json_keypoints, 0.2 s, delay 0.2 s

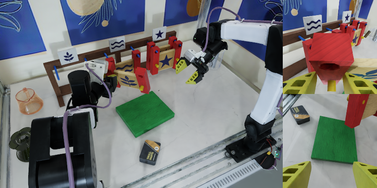R 295 -149 179, -8 82 -57, 95 23 20, 53. L 380 129 212, 72 -68 -15, -68 -73 3, 33. Camera -200 257 693, 65 -29 -70, -41 -91 0
{"right": {"points": [303.8, -246.9, 247.5, 259.6, -157.2, 171.7, 329.6, -140.5, 186.2]}, "left": {"points": [293.5, 210.7, 230.1, 361.8, 110.1, 212.5, 397.9, 148.7, 211.2]}}

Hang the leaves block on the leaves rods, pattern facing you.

{"right": {"points": [303.1, -248.5, 246.2, 258.9, -158.6, 170.4, 330.2, -143.0, 183.6]}, "left": {"points": [290.7, 246.8, 234.8, 386.4, 180.7, 203.7, 395.6, 198.3, 201.1]}}
